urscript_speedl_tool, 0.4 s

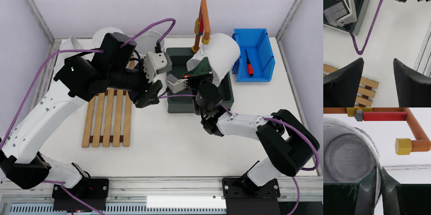R 140 683 562, -11 -7 99, -5 -100 -8, 4. L -28 607 376, 73 64 25, 32 1 -95, 39. Camera 943, -1 88 48, 100 1 0

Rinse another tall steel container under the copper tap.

speedl(in_tool([-0.002, -0.001, 0.000, -0.01, 0.01, -0.02]), a=5) # right
rq_move(255) # right
speedl(in_tool([0.001, 0.000, 0.000, 0.00, -0.01, 0.01]), a=5) # left
rq_move(140) # left
